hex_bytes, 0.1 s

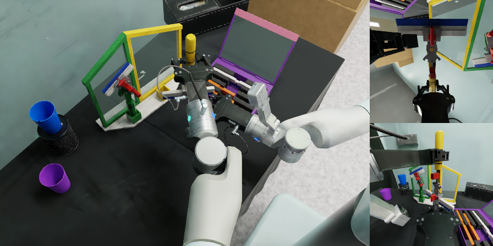R 50 685 487, -84 1 55, 55 0 84, 0. L 13 552 520, -14 -9 99, -99 0 -14, 22. Camera 840, 0 86 52, 100 0 0

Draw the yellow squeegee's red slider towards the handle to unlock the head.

8548067F68D77DF7FDFFF800800800800800800FFF
